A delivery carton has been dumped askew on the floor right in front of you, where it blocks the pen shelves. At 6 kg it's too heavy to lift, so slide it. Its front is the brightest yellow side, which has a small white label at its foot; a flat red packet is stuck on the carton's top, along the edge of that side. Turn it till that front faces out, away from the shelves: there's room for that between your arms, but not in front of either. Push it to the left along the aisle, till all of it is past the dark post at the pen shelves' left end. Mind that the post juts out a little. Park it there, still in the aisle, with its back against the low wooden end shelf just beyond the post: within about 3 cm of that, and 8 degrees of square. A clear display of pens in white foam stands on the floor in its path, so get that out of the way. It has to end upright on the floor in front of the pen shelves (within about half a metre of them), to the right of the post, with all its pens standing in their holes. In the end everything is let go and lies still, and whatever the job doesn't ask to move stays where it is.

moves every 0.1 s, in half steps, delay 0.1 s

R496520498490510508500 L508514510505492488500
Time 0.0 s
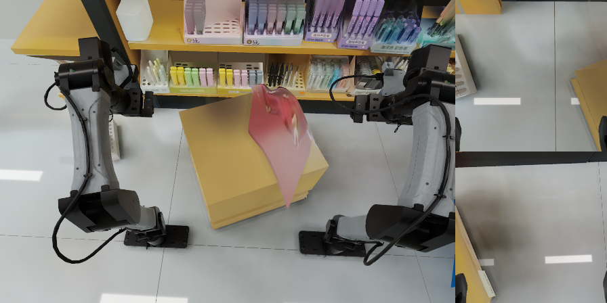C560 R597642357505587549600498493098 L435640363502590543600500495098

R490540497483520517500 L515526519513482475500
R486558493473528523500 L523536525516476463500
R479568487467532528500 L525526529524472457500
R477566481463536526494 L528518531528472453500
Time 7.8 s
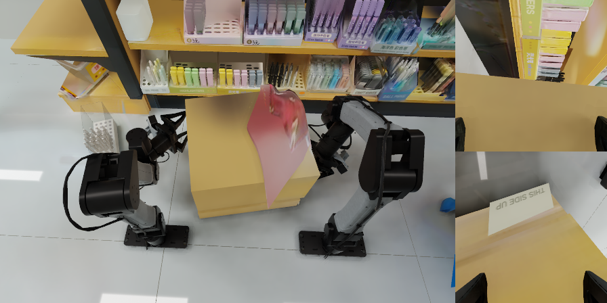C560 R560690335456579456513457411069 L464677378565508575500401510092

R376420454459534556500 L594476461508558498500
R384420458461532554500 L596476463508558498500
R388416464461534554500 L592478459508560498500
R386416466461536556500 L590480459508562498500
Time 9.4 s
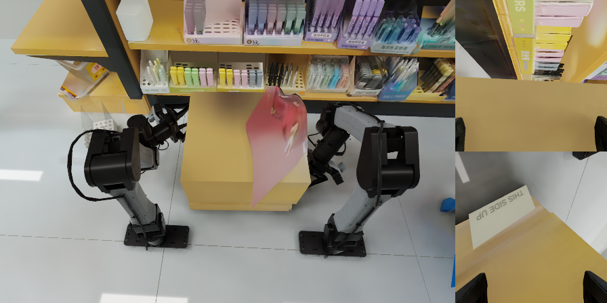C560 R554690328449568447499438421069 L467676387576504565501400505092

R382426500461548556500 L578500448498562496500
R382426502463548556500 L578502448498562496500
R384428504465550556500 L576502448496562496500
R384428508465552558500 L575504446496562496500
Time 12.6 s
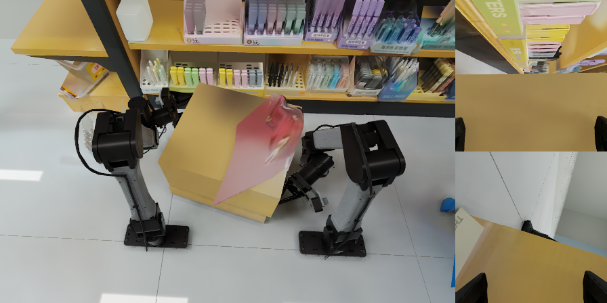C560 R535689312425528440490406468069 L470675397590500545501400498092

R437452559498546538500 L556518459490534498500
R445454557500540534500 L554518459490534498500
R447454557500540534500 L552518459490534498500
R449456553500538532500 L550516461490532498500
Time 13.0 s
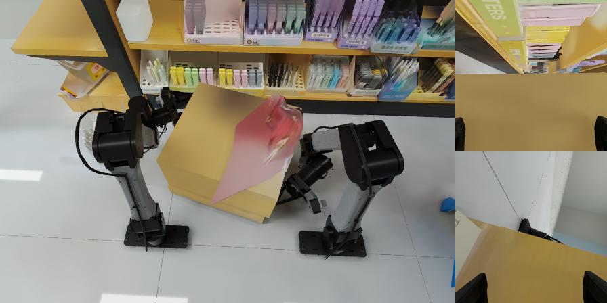C560 R535689312424527440491405470069 L470675397589500545501400498092

R452458546497536528500 L548516466490530498500
R456460542497532526500 L544516468490528498500
R458462536495530524500 L543516470490526498500
R462464532495528522500 L541516472490524498500
R462464532495528522500 L541516472490524498500
R462464532495528522500 L541516472490526498500
R462464532495528522500 L541516472490526498500
R462464532495528522500 L541516472490524498500
R500500500500500500500 L500500500500500500500
hold
R500498500
L504500498
L504500498
L504500498
L504500498
hold
R511488519496504502500 L485508487500500498500
R520478535492506504500 L473516475500498496500
R512478535492506506500 L481516473500500496500
R499480522494504504500 L499516474498506496500
R487476513494506508500 L513512475498512498500
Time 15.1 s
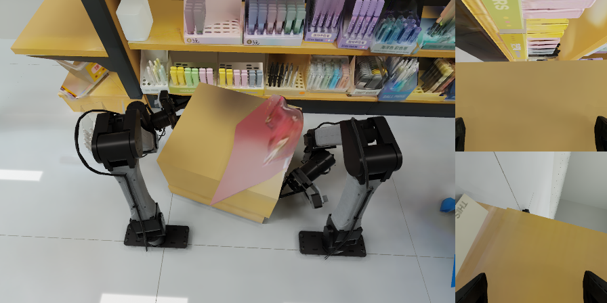C560 R536689317422525443491405470069 L469675394589498545499400497092

R477472519495512510500 L521512471496518500500
R464464532497522518500 L538516456494530500500
R452458544499530524500 L555518441494542500500
R441450555495540530500 L565516435494546502500
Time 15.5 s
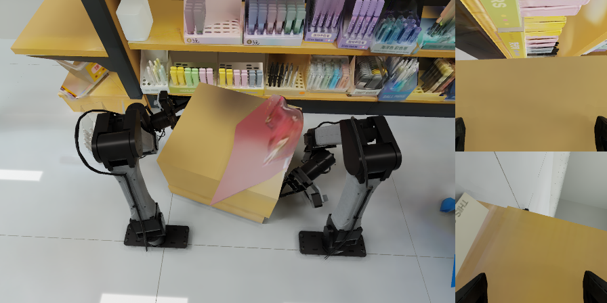C560 R536689317422525443491405470069 L469675394589498545500400496092

R431442567490550539500 L575516430496552502500
R427444564486554539500 L577516432494554502500
R425448564484556541500 L581516434496554502500
R423450564492558540500 L585516434498558502500
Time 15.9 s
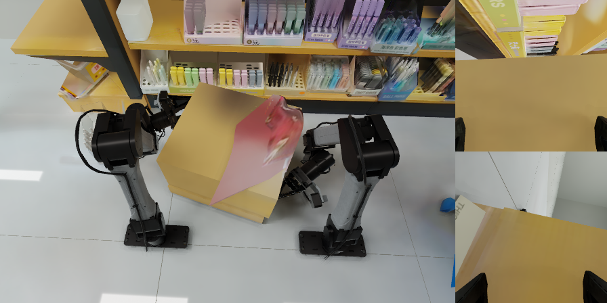C560 R536689317421521443492403476069 L469675394589497545500400495092

R423454568500560542500 L589514434498560502500
R425454564504558540500 L591514439500558502500
R429456562508556538500 L591512443500554504500
R433458559508554536500 L593512443500552504500
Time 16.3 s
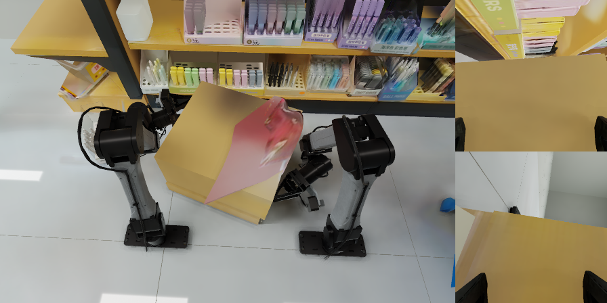C560 R533688315418514445495402483069 L470675396590496543499400493092

R437458559510552536500 L595512443502548504500
R439462557510550534500 L599512443502546502500
R443464555508548532500 L601514443504546502500
R443466555507546530500 L603520443498548502500
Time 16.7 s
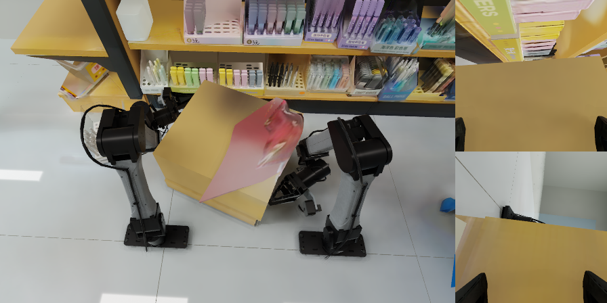C560 R530687312416509447498401486069 L472675398590494544498400492092

R443466555507544528500 L603528443490550502500
R450470551505540520500 L599526435490552504500
R458472548503536512500 L595524427492554506500
R466480542502532508500 L577522440492544504500
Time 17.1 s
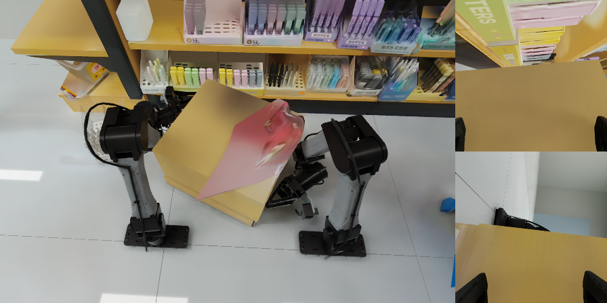C560 R528686310415507447499401489069 L473675399589493545497400491092

R472486533506526508500 L568520453492536504500
R471488527506522508500 L564518463492530502500
R471492521506518508500 L561518469492526502500
R471492519506514508500 L557518475492524502500
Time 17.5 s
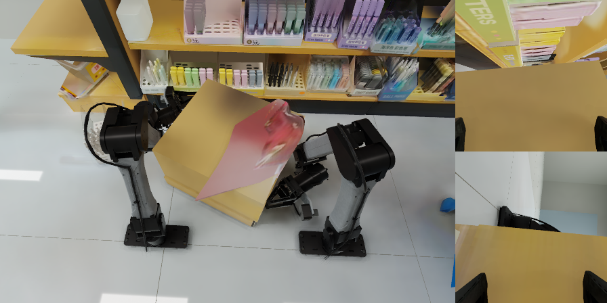C560 R527686310415511449495401488069 L474675400589493546497400491092

R471494517502514508500 L555516479492522502500
R471494515500512508500 L549516480492520500500
R473494515498510510500 L543514480492520500500
R475492519500512510500 L543514478492522500500
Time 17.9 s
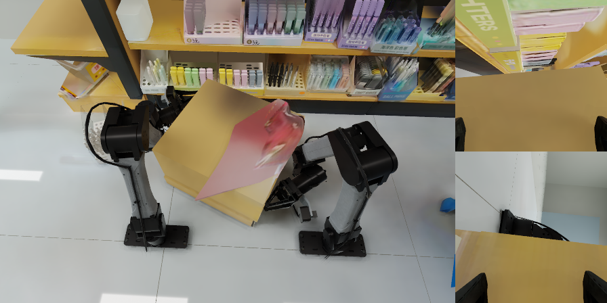C560 R526687308416512447494401487069 L474675401588493547497400491092

R477492523500514510500 L543514478492522502500
R477490525501514512500 L543514476492522502500
R477490527501514512500 L543514476492522500500
R500500500500500500500 L500500500500500500500
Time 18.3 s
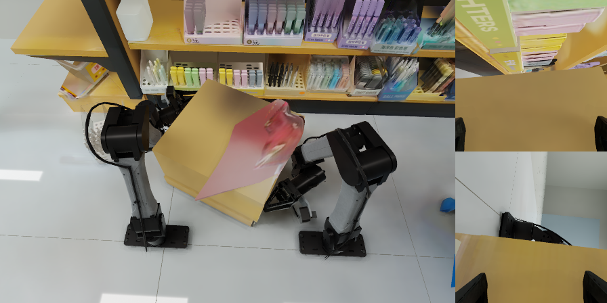C560 R526687308416512446494401487069 L474675401588493547497400491092

hold
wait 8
R518502505514496501500 L484502499498500506500
R537504510528490503500 L466504500497498512500
R549506518542484502500 L452504494495496516500
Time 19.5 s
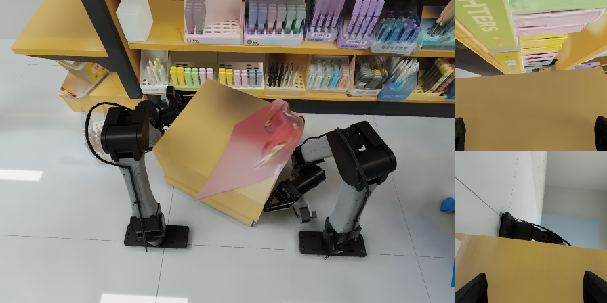C560 R527688309416513447495402483069 L474676401588495547498400492092

R555506517550478502500 L441504489495494520500
R557504515554474501500 L433510483493490520500
R561504515552472499500 L431518481491488518500
R563504521552472499500 L435526473489490519500
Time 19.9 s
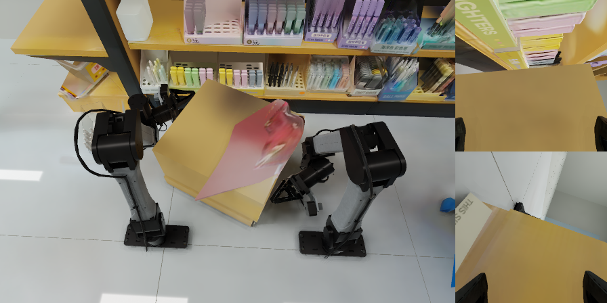C560 R535688315418525449498409458069 L467673398587503549508401492092

R565504523552472499500 L436528469489490519500
R565502527552474499500 L438526463491490516495
R568500529552474499500 L440524459491490516495
R568498533554476501500 L442526453491490516500
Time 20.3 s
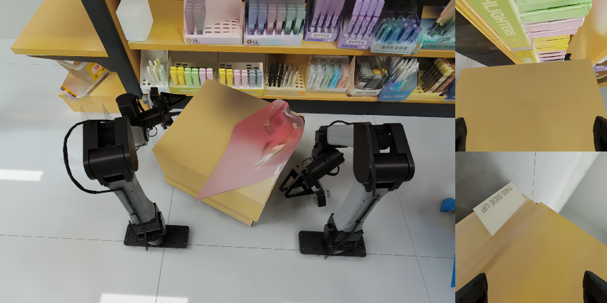C560 R543689322421538452502424435069 L459675394584512553517402495088

R570498535554476501500 L443524451491490516500
R568496537554478501500 L445524445491492514500
R566496541554478501500 L449524440491492514500
R564494545554480503500 L451524436491492514500
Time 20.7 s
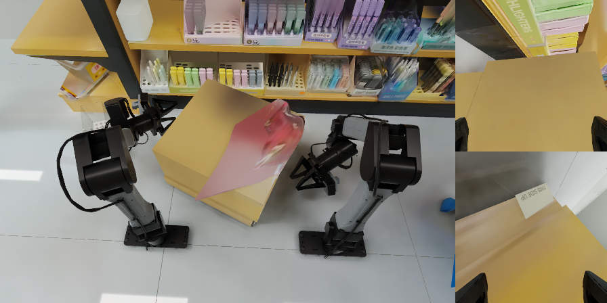C560 R553689331422549461506444417069 L451676388580520557526403498088

R562494547554482505500 L455520432491492514500
R559496549554484507500 L456520430491492514495
R553498549552484507500 L458522428489492515495
R547498552553486509500 L458522428489492517500
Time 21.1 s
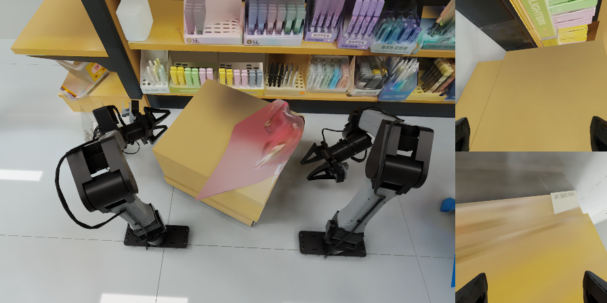C560 R562688340421556475509470405069 L445677379576527560533406501084

R543498556553486509500 L460522426489492519500
R535496560555488511500 L462518424489494521500
R529496565557490515500 L462514424489496521500
R523494567559492515504 L464512422487498523495
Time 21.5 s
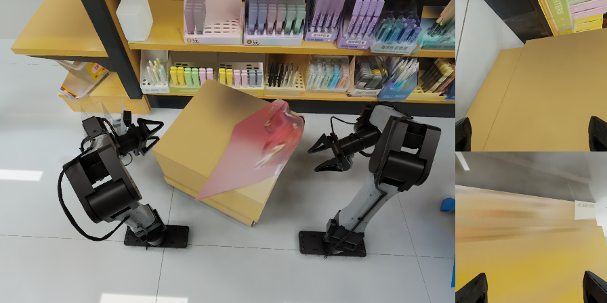C560 R568687349419556485513494401069 L440679369571536561541409505084

R520494571561492515500 L468512419487500523495
R514492573563492515500 L472512417485506523495
R510492576565492515500 L476512415483510521500
R506492574565492515500 L478514415483516519500
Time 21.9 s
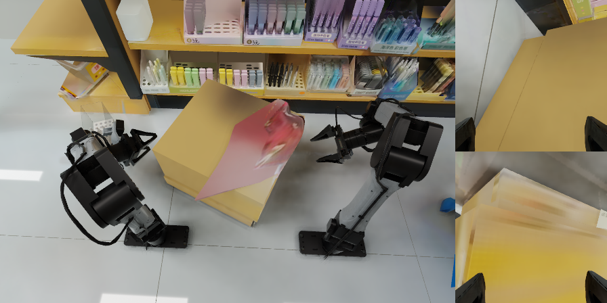C560 R570685358414552497515520403072 L434681359565547560553416508077

R504490572565492515500 L480518413481520517500
R498488572567490515500 L486524411479528511495
R493488570567490515500 L490526410478534507495
R485486569567488513500 L500526414480540501500
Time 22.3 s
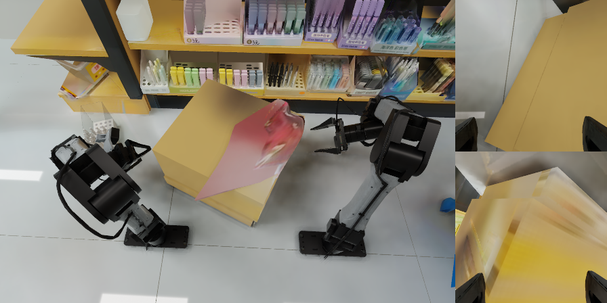C560 R570684367411544508515545412072 L429685350565557550563422507073

R481486565567488513500 L508524418482542497500
R471484562569484513500 L520520425486544491500
R467484558569484513500 L527516431487544487500
R463484554569484511500 L537510436491542478500
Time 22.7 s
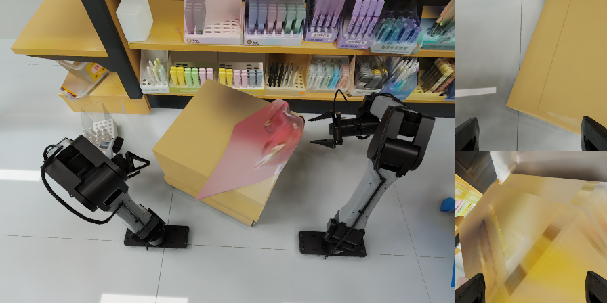C560 R567682374407535513516568428072 L430691342572561533565424498073

R458482550569484511500 L545502440491540474500
R454480546569482509500 L559492443493536470500
R450482543569482509500 L573482442492534464500
R450484535565482509500 L581472446490530460500
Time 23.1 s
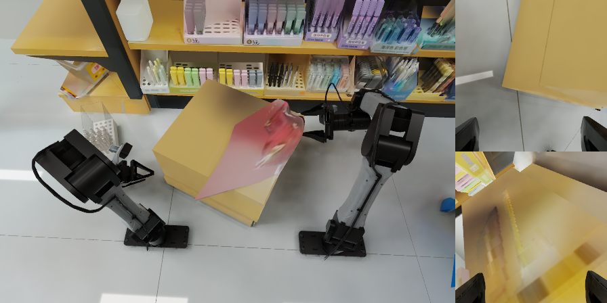C560 R559679379404527512517585450072 L435694336580556519559421485073

R453486528558484507500 L576464452488524461500
R463490526552486505500 L566460459488518463500
R475492521542492504500 L548460468488508469500
R479494517536492504500 L543456474486504469500
